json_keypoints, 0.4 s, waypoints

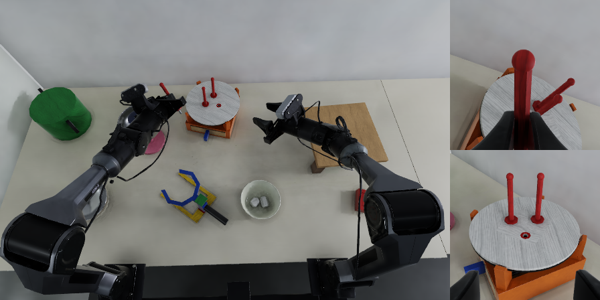R 433 -123 215, 61 71 -34, 76 -65 0, 60. L 469 154 251, 87 -26 -42, -2 -87 49, 8. Camera -1 -2 857, 44 0 -90, -2 -100 -1
{"right": {"points": [359.1, -209.0, 255.7, 402.2, -97.5, 214.5, 462.8, -149.3, 214.9]}, "left": {"points": [365.1, 184.7, 302.1, 469.0, 141.4, 258.0, 469.6, 166.0, 244.4]}}

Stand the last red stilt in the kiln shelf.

{"right": {"points": [359.3, -209.1, 255.9, 402.6, -97.6, 214.8, 462.9, -149.2, 215.1]}, "left": {"points": [424.7, 90.3, 237.2, 526.8, 28.3, 221.9, 535.4, 46.2, 219.5]}}
